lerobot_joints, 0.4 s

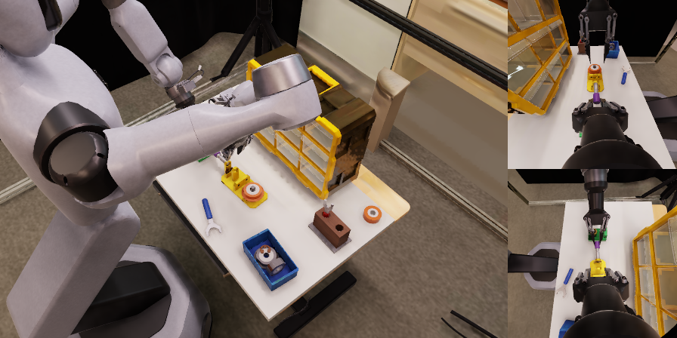R joints -136 -69 74 98 72 -27 -26, 409 -8 130, -2 28 -96, 100 7 0, 44. L joints 145 53 -51 -90 -69 -24 15, 406 100 60, 6 -70 -71, -100 -9 0, 22. Camera -55 -728 1128, 38 50 -78, 79 -61 0
{"right_j1.pos": -136.1, "right_j2.pos": -69.1, "right_j3.pos": 73.9, "right_j4.pos": 98.3, "right_j5.pos": 71.7, "right_j6.pos": -27.3, "right_j7.pos": -25.5, "right_grip.pos": 49, "left_j1.pos": 145.4, "left_j2.pos": 53.5, "left_j3.pos": -51.0, "left_j4.pos": -90.2, "left_j5.pos": -69.1, "left_j6.pos": -24.3, "left_j7.pos": 14.8, "left_grip.pos": 24}

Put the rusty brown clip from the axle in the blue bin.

{"right_j1.pos": -138.1, "right_j2.pos": -74.1, "right_j3.pos": 72.9, "right_j4.pos": 94.6, "right_j5.pos": 73.1, "right_j6.pos": -26.5, "right_j7.pos": -24.7, "right_grip.pos": 49, "left_j1.pos": 145.4, "left_j2.pos": 53.5, "left_j3.pos": -51.0, "left_j4.pos": -90.2, "left_j5.pos": -69.1, "left_j6.pos": -24.3, "left_j7.pos": 14.8, "left_grip.pos": 0}
